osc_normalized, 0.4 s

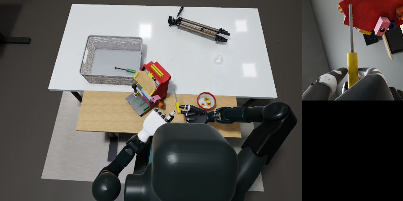R 361 -61 245, 37 90 23, -29 35 -89, 17, tips -31 63 213, -23 98 207, -28 67 143, -46 80 131, -69 90 130. L 325 -36 260, 55 -81 -17, 23 -5 97, 33, tips 7 66 219, 1 119 214, 16 73 152, 34 84 140, 58 94 142. Camera 22 49 1137, 39 3 -92, 3 -100 -1

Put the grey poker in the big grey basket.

[0.000, 0.000, 0.000, 0.000, 0.000, 0.000, 1.00, 0.000, 0.000, 0.000, 0.000, 0.000, 0.000, 0.000, 0.000, 0.000, 0.000, 0.000, 0.000, 0.000, 0.000, 0.000, 0.040, -0.082, -0.042, 0.000, 0.000, 0.000, 0.16, 0.000, 0.000, 0.000, 0.000, 0.000, 0.000, 0.000, 0.000, 0.000, 0.000, 0.000, 0.000, 0.000, 0.000, 0.000]
